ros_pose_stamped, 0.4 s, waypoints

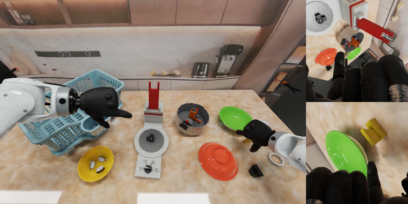R 470 -459 60, 6 -24 -97, -97 -25 0, 69, tips -30 -111 192, -23 -189 192, -10 -141 106, 3 -138 95, 18 -131 88. L 451 127 257, 7 -16 -98, 42 -89 18, 63, tips -25 117 187, -19 194 186, -14 141 92, 4 140 85, 17 139 82. Camera 170 -9 615, 70 1 -71, 1 -100 0
right_pose: {position: {x: 0.4696, y: -0.4594, z: 0.0604}, orientation: {x: 0.784, y: -0.608, z: 0.099, w: 0.079}}
right_gripper: {position: 0.0693}
right_thumb: {thumb_x: -0.0296, thumb_y: -0.1115, thumb_z: 0.1921}
right_index: {index_x: -0.0227, index_y: -0.1893, index_z: 0.1917}
right_middle: {middle_x: -0.0095, middle_y: -0.1405, middle_z: 0.1060}
right_ring: {ring_x: 0.0030, ring_y: -0.1375, ring_z: 0.0949}
right_little: {little_x: 0.0183, little_y: -0.1307, little_z: 0.0877}
left_pose: {position: {x: 0.4515, y: 0.1273, z: 0.2568}, orientation: {x: 0.972, y: 0.219, z: 0.017, w: 0.087}}
left_gripper: {position: 0.0628}
left_thumb: {thumb_x: -0.0246, thumb_y: 0.1166, thumb_z: 0.1871}
left_index: {index_x: -0.0193, index_y: 0.1940, index_z: 0.1860}
left_middle: {middle_x: -0.0145, middle_y: 0.1406, middle_z: 0.0919}
left_ring: {ring_x: 0.0037, ring_y: 0.1401, ring_z: 0.0850}
left_little: {little_x: 0.0171, little_y: 0.1391, little_z: 0.0816}

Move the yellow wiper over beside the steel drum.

right_pose: {position: {x: 0.4694, y: -0.4593, z: 0.0594}, orientation: {x: 0.785, y: -0.607, z: 0.099, w: 0.079}}
right_gripper: {position: 0.0322}
right_thumb: {thumb_x: -0.0065, thumb_y: -0.1325, thumb_z: 0.1861}
right_index: {index_x: -0.0074, index_y: -0.1669, index_z: 0.1854}
left_pose: {position: {x: 0.4515, y: 0.1273, z: 0.2565}, orientation: {x: 0.972, y: 0.219, z: 0.017, w: 0.086}}
left_gripper: {position: 0.0656}
left_thumb: {thumb_x: -0.0243, thumb_y: 0.1166, thumb_z: 0.1871}
left_index: {index_x: -0.0191, index_y: 0.1938, index_z: 0.1859}
